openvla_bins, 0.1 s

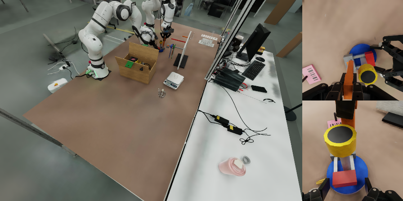R 86 -665 1536, 62 29 73, 30 78 -55, 70. L 161 -740 1459, -10 48 87, -98 9 -16, 15. Camera 868, 7 -59 -81

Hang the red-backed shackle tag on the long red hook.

128 128 128 128 125 124 203 128 128 128 128 128 128 0
